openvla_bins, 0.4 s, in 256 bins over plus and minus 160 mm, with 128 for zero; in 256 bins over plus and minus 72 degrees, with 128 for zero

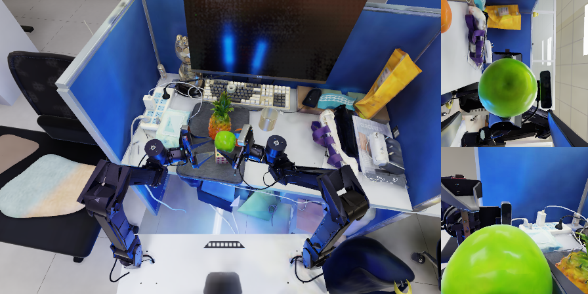R 14 -17 846, -93 -31 20, 37 -80 48, 78. L -38 -1 836, 97 -24 7, -8 -56 -83, 88. Camera 902, 1 -54 -84

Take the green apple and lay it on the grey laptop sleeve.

128 128 128 128 128 128 108 164 118 130 128 128 128 255
